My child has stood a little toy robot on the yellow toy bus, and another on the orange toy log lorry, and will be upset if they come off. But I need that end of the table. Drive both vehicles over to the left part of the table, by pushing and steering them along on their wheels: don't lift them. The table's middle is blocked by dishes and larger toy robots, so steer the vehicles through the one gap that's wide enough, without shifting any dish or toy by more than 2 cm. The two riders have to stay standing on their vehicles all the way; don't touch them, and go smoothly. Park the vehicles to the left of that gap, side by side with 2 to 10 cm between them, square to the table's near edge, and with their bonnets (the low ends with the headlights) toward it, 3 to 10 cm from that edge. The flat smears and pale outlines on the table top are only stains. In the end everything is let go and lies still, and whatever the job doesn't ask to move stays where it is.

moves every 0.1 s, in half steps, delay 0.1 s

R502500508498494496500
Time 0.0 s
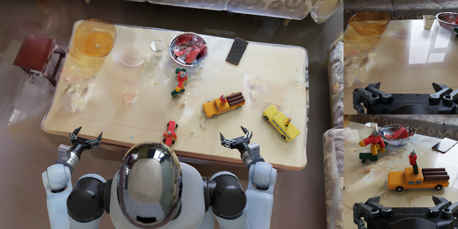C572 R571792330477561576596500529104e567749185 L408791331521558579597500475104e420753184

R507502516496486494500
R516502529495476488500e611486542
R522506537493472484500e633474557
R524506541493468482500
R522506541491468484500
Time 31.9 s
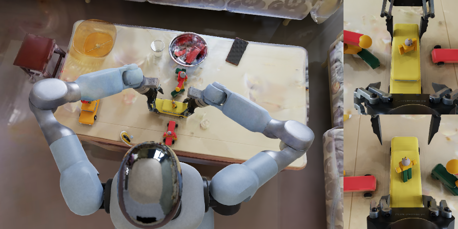C572 R514816363457590509521500598064e614726298 L489812368538592493480500402102e396697329

Re501478512 L506530498
Re501472514 L506528498500500500494
L506526498500500500494
L504516500500500500492
L504512500500500500489
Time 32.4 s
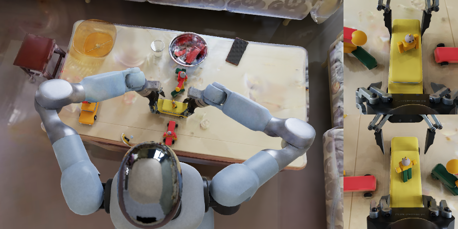C572 R514816362457590509521500598064e614723299 L491818368538592492480500402097e398701330

Re499478512 L504512500502500500491
Re499472514 L504512498500500500494
L504512496500502500492
L504512498500500500493
L502510500500500502490
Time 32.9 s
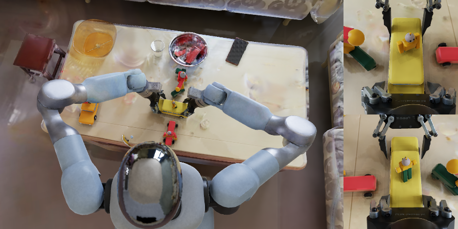C572 R514816362457590509521500598064e614720301 L492821368539592493480501402084e399702330

Re499474512 L502506500500500502493
Re497470514 L502504500500500500491
R502500498 L498504500500500500494
R500500498500500500515 L498502500500500500488
R500498500500500500515 L500502500500500500489
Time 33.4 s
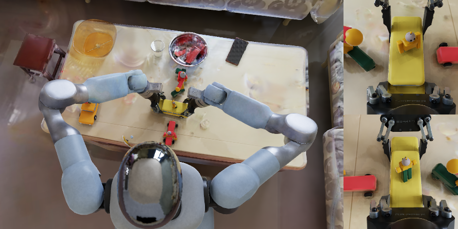C572 R515816362457590509521500598065e614717302 L492822368538592493480501402072e400703331

R498496502500500500511e497478510 L500502500500500500491
R496492506e497480510 L498502500500500500494
R496492508 L498502500500500500494
R496492506 L498502500500500500504
R496494504
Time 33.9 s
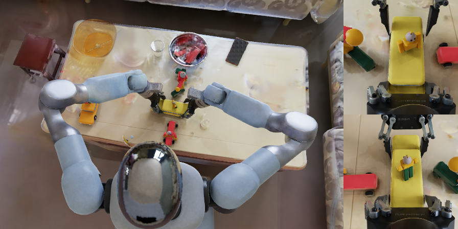C572 R515816362458590508521501598078e614715303 L492822368538592493480501402071e400703331

R498494504
hold
hold
hold
hold
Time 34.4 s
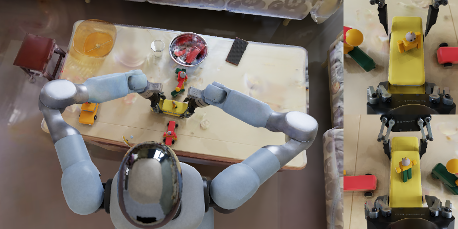C572 R515816362457590509521500598078e614714303 L493822368539592493480501402071e400703331

hold
R504490498 L494502500500500500506
R508480498 L490502501
R516464497 L478502505500504502500
R522452497 L468502508500506502500
R524440499502500500509e519456479 L453502517500508502500
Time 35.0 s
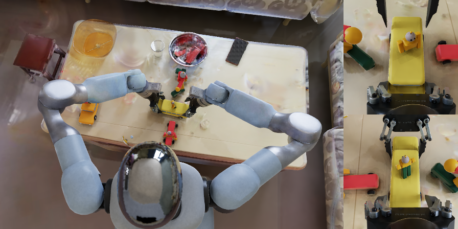C572 R517811361457590508521501598078e616712301 L491822368539592492477501403071e399703330

R524436497502500500509e519452479 L445502519500510502500
R524440495500500500512 L437502524500510502500
R524448495500500500508 L433502526500512502500e481504491
R518462495500500500508 L432502532500514502500e485508491
R514472497500500498505 L438502534500514500500
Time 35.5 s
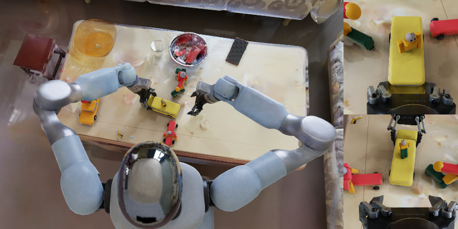C572 R523797360457590509521501598092e620703295 L477822372537592487466501406071e396702329

R506484500e500476500 L440502531500510500500
R502492504e498474504 L436502532
L436502530500496502500
L433502526500490502500
L433502518500482500500e460510474
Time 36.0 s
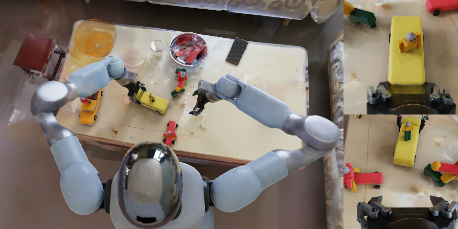C572 R524794360458590509521500598096e620699295 L463822380536592486461501408071e393703327

L433502514500474500500e452510467
Re496476506 L438502506500468500500
Re494470506 L446502499500466500500
R504500502 L451502491498464500500
L455502489498464500500
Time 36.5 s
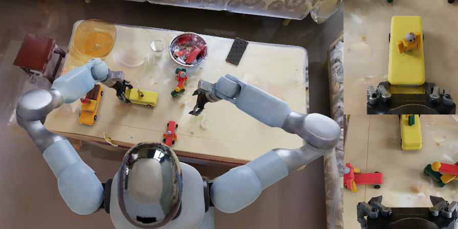C572 R524794360458590509521500598096e620696296 L447822383539592496487501401071e381704318

L463502482500466500500
Re494472506 L465502480500464500500e451510449
Re494468506 L471502478498464500500e455514446
L477500477498464498500
L482500473498466498500
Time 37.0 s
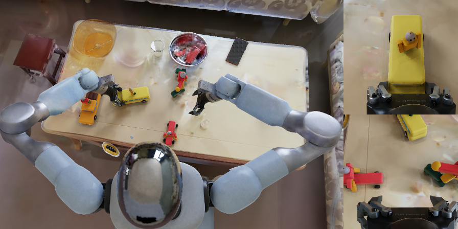C572 R524794360458590509521500598096e619693296 L437823380537592509521501402071e370705306

L482500473498466498500
Re492470506 L484500473500464500500
Re490466509 L486502471500464500500
R504500502 L490502467498466498500
L490502467498466498500
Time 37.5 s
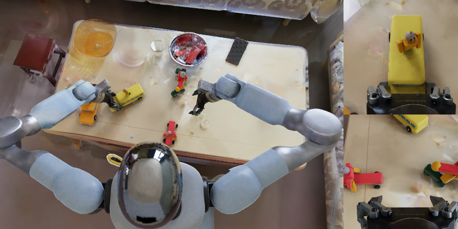C572 R524794360458590509521500598096e618690297 L431823375533592522552501415071e362707295

L490502467498466500500
Re490472507 L492502466498466500500
Re488466509 L494502464498464500500
L496502464500464498500e489492477
L500502462500466498500e493490482
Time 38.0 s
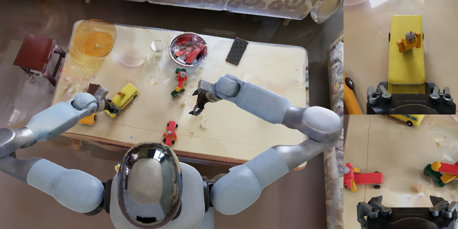C572 R524794360458590509521500598096e617686298 L428823369524592531578501437071e358709286

L498502462498466500500
Re490472507 L500502464498468500500
Re488468509 L504502466498470500500
L505502476498482498500
L507502480498486498500
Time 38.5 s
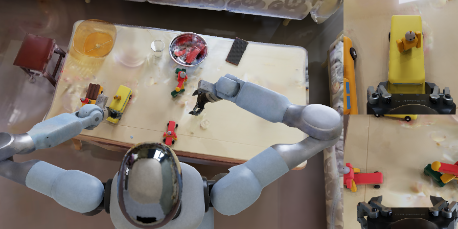C572 R524794360458590509521500598096e616683299 L427823362514592537593501463071e357709283

L501502480498482500500
Re488474507 L505502482498486500500
Re486470509 L507502484500488498500e502494508
L507502486500486498500e503494510
L505502482498488500500
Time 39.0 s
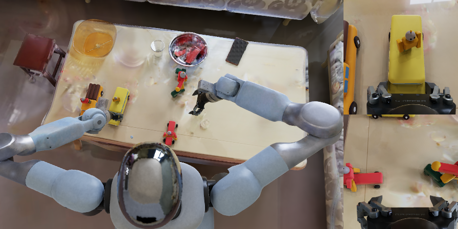C572 R524794360458590509521500598096e614680300 L427823359509592539597501476071e357709283

L507502484498488500500
L507502486498488500500
Re488478507 L507502490
Re490480505 L504502494
L502502496
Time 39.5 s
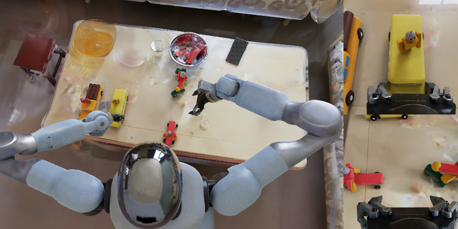C572 R524794360458590509521501598096e613679301 L427823357505592539599501485071e357709284

L502502496
L502502496
L502502496
L502502496
hold
hold
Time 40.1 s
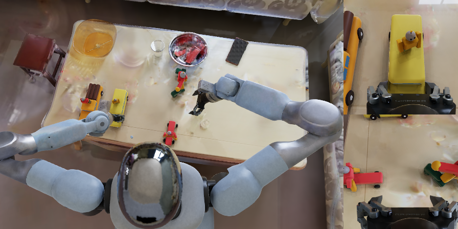C572 R524794360458590509521500598096e613678301 L427823357505592539599501485071e357709284

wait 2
L502500496
L502498496
L500496498500500500514
hold
L500496502500500500511
L500496502
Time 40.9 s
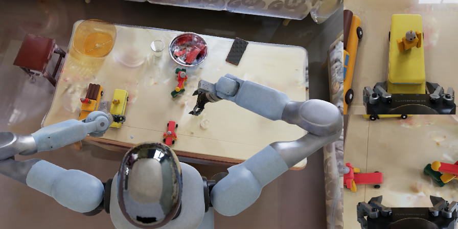C572 R524794360458590509521500598096e613678301 L428823356505592538599501485083e357709284

L500486500
L498478494
L497462488
L499450484
L501438482502500498508
